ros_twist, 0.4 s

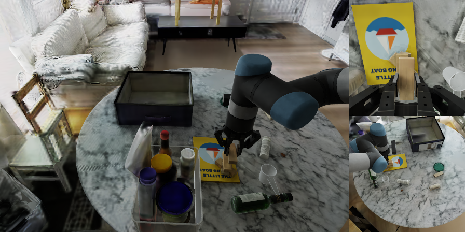R 609 -4 99, 0 0 -100, -71 -70 0, 23. Camera 359 434 613, 60 -49 -63, -63 -78 0

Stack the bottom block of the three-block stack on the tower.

twist: {linear: {x: 0.008, y: 0.002, z: -0.031}, angular: {x: 0.00, y: 0.00, z: -0.01}}
gripper: {position: 0.000}
